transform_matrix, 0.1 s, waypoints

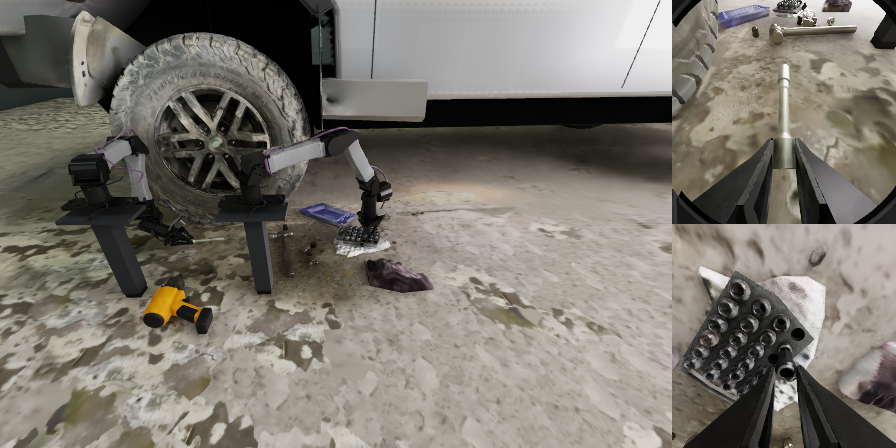R 251 -645 73, 8 -7 -99, -89 -46 -4, 21. L 257 125 46, 10 -85 -52, -99 -11 0, 22. Camera -878 -454 789, 86 -4 -51, -4 -100 0
right matrix: 0.452 -0.888 0.080 0.251 -0.886 -0.458 -0.069 -0.645 0.098 -0.039 -0.994 0.073; gripper: 0.021
left matrix: 0.061 -0.994 0.095 0.257 -0.513 -0.113 -0.851 0.125 0.856 0.003 -0.517 0.046; gripper: 0.022

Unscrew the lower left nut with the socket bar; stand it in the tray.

right matrix: 0.447 -0.891 0.074 0.248 -0.883 -0.453 -0.126 -0.667 0.146 -0.009 -0.989 0.073; gripper: 0.000
left matrix: 0.063 -0.994 0.093 0.257 -0.518 -0.112 -0.848 0.125 0.853 0.005 -0.522 0.045; gripper: 0.000
